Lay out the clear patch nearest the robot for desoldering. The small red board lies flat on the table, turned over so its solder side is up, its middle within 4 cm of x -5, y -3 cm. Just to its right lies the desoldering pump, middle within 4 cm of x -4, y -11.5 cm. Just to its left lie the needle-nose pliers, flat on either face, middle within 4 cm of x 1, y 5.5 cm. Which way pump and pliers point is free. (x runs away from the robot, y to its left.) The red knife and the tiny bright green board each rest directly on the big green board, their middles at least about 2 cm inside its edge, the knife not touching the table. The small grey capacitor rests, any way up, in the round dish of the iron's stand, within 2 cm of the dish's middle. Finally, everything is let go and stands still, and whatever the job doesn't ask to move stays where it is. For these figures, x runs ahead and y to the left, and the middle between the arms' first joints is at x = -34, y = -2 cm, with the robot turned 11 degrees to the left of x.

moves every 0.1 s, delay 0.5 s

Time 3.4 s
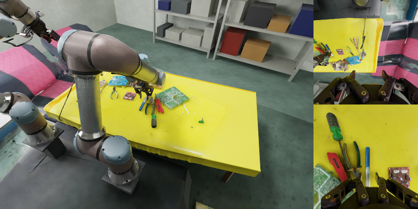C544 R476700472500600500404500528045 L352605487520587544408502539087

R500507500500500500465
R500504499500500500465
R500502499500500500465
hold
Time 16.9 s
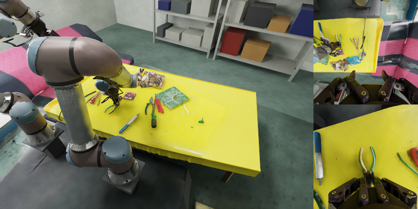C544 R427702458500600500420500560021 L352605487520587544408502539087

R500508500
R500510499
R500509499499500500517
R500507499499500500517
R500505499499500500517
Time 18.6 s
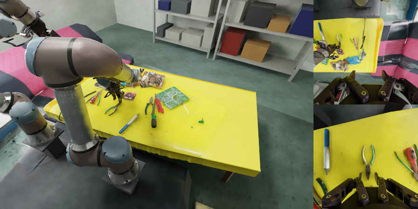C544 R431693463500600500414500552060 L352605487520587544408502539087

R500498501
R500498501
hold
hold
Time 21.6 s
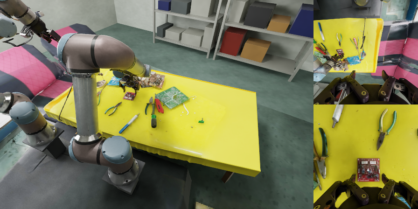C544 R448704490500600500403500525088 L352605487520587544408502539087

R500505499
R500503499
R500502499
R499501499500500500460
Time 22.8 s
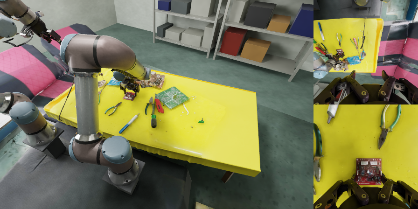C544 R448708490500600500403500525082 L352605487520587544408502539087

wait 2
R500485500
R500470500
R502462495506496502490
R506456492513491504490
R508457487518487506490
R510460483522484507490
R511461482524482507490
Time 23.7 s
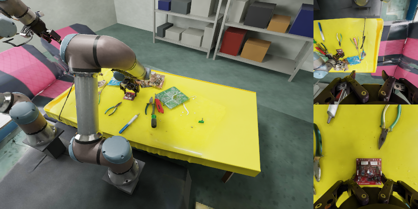C544 R448706489500600500403500524082 L352605487520587544408502539087

R511461481525482507490
R511461481525481507490
R511461481526481507490
R511461481526481507490
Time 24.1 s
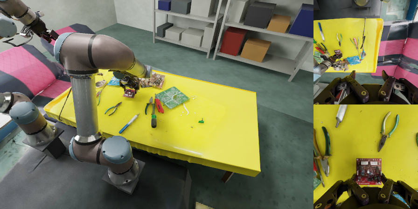C544 R450697488496599510402494517082 L352605487520587544408502539087

R511461480526481507490
R511461480526481507490
R511461480526481507490
R511461480526482507490
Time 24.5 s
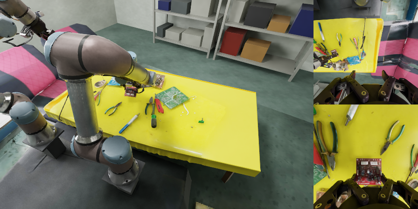C544 R452689483486595528401486500082 L352605487520587544408502539087

R511460480526482507490
R511460480526482507490
R510460480525482507490
R511460479526481507490
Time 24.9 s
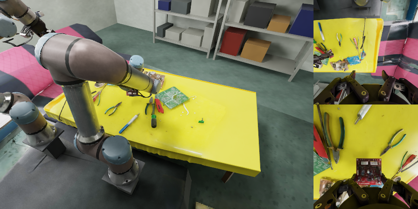C544 R456679478473585546404481478082 L352605487520587544408502539087

R511461479526481507490
R511460479526482508490
R511460480526482508490
R512460480526482508490
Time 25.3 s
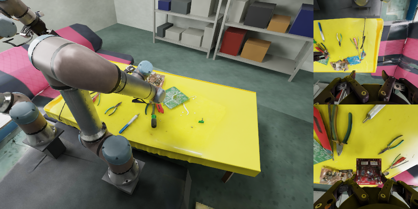C544 R458670473460572557410482460082 L352605487520587544408502539087

R512459480526482508490
R513458480526483507490
R513458480526483507490
R510467485520487506490
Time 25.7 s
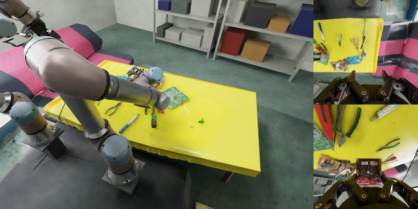C544 R460662468448558562418485445082 L352605487520587544408502539087

R507476490514492504490
R504485494509496503490
R502491497505498501490
R501495499
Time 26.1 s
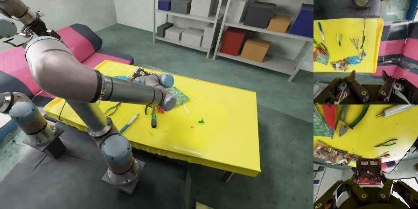C544 R463653463434541563429493430082 L352605487520587544408502539087

R501497500
R501498500
hold
hold
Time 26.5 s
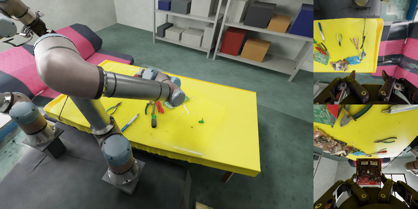C544 R465648460428531562434499425082 L352605487520587544408502539087

L505501501500501500500
L519504504499506499500
L540509508497512497500
L567515512496520495500
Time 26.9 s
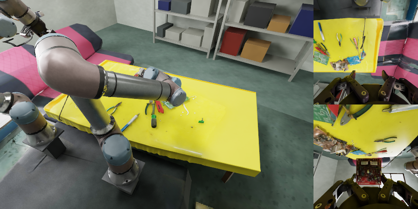C544 R465647460428531562434500425082 L352605487520587544408502539087

L594522514495529492500
L619528514494537489500
L598523510496531491500
L612528507496536489500
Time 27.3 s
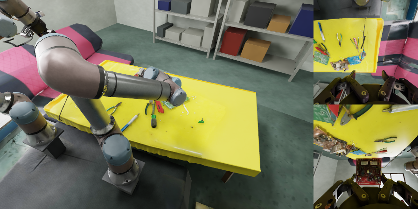C544 R465647460428531563434500425082 L356606488523588542410503543087

L624534502497541486500
L601528500498533488500
L615535494498539485500
L624541486499544481500
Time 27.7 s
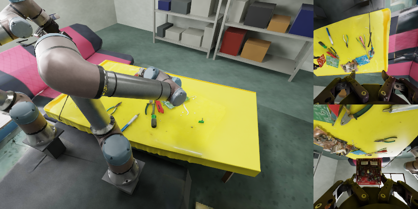C544 R465647460428531563434500425082 L379612492538587531424511564087

L600534487500536484500
L608540478501542480500
L609545469502545477500
L612553458503550472500
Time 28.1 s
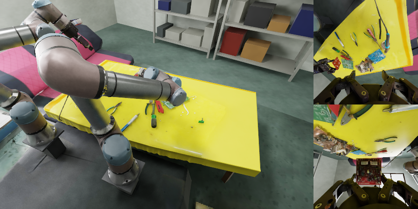C544 R465647460428531563434500425082 L406620492555583514448520583087

L587543464502540477500
L580546457503540474500
L570547452503539472500
L563550446504540469500
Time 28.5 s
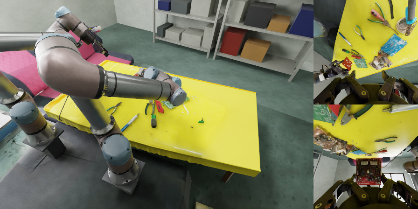C544 R465647460428531563434500425082 L433630488568573493484525595087

L554551442504540467500
L541548443503536468500
L528543448502531470500
L518535456502525475500
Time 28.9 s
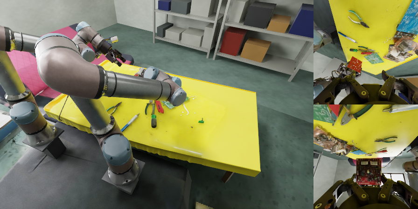C544 R465647460428531563434500425082 L452639479575559471518523596087

L510526467501518481500
L505517478501512488500
L503510487500507493500
L501505493500503497500
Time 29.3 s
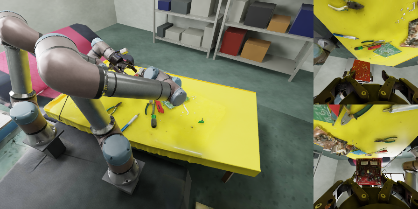C544 R465647460428531563434500425082 L465651466575540448552511585087

L501502497
hold
hold
hold
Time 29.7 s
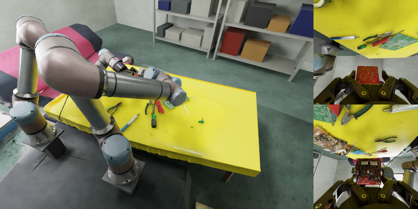C544 R465647460428531563434500425082 L467657459572530438565501576087

L501501499
L502501499
L503501498
L503500498
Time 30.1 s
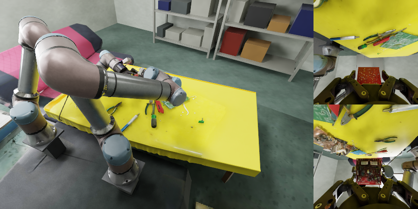C544 R465647460428531563434500425082 L468658458572529437566501576087

L504500498
L504500499
L504500499
L503500499
L503499499
L503499498
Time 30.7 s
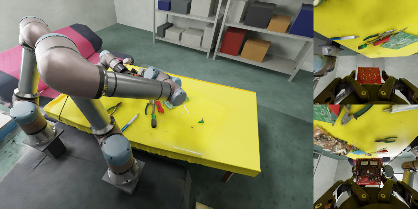C544 R465647460428531563434500425082 L468658457572529437566501576087

L503499498
L503499498
L503499498
L503499498
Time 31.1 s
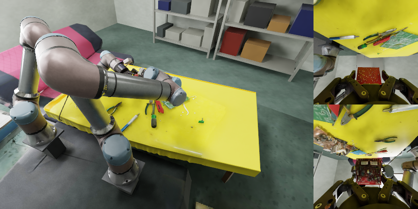C544 R465647460428531563434500425082 L469658457572529437566501576087

L503499498
L503498498
L503498498
L503498497
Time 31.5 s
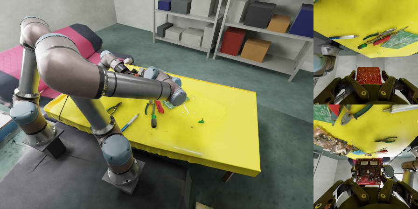C544 R465647460428531563434500425082 L470657457572529437566501576087

L504498497
L504498497
L504498498
L503499498
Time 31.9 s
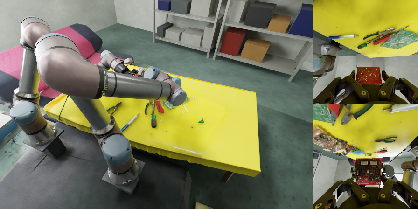C544 R465647460428531563434500425082 L470657456572529437566501576087

L503499498
L503499498
L502499498500500500460
L502499499500500500460
